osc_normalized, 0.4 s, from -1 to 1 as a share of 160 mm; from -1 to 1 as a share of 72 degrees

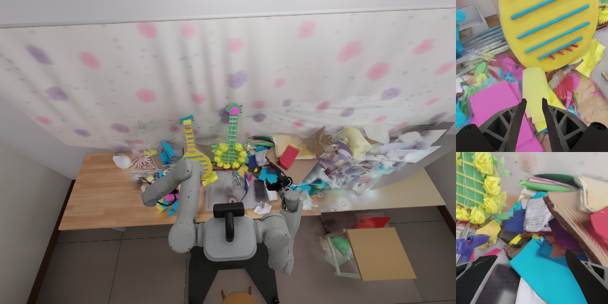R 364 -302 174, 80 20 -57, 26 -96 3, 82. L 366 346 147, 55 -27 -79, -43 -90 1, 23. Camera -110 0 1374, 49 -1 -87, -5 -100 -2

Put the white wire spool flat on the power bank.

[0.000, 0.000, 0.000, 0.000, 0.000, 0.000, -1.00, -0.010, 0.049, 0.021, -0.003, 0.000, 0.017, 0.42]
